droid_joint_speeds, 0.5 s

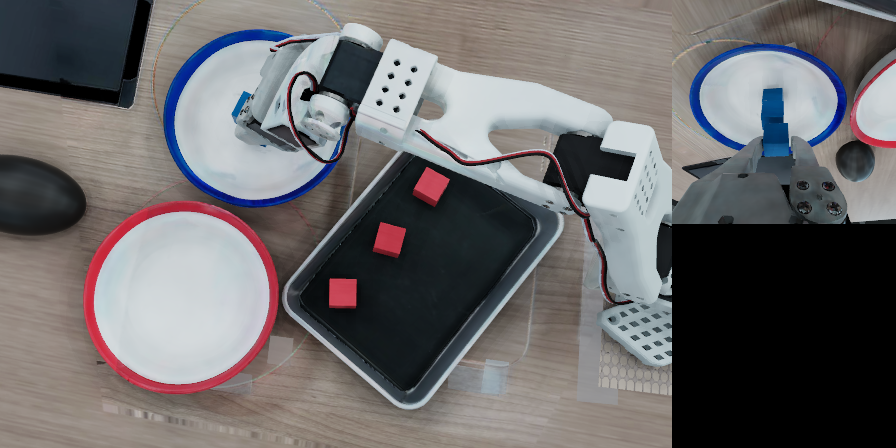R joints 11 29 -27 61 89, 308 -59 72, 43 -10 -90, 27 96 2, 19. Camera 211 122 666, 4 -19 -98, -98 -19 0

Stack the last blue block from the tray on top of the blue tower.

[0.00, 0.00, -0.02, 0.01, 0.00, 0.95]
